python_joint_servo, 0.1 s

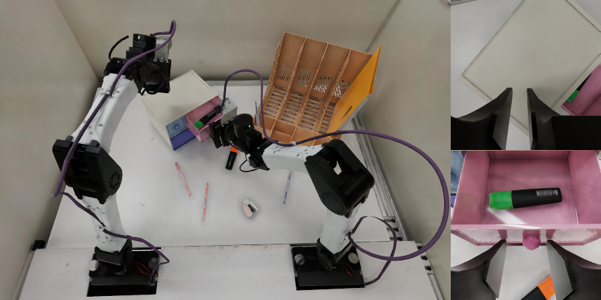R joints 37 109 61 28 0 0, 420 20 118, 74 58 -34, 61 -79 0, 50. L joints -13 115 118 -48 -1 -1, 508 192 242, 70 -15 -70, -20 -98 0, 20. Camera -109 11 856, 52 -2 -86, -2 -100 1
right.servo_j([0.654, 1.896, 1.065, 0.486, 0.005, 0.001])
right.gripper.move(0.050)
left.servo_j([-0.232, 2.000, 2.064, -0.837, -0.023, -0.014])
left.gripper.move(0.020)

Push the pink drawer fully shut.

right.servo_j([0.648, 2.066, 1.326, 0.357, 0.004, 0.009])
left.servo_j([-0.200, 1.971, 1.941, -0.747, -0.052, -0.046])
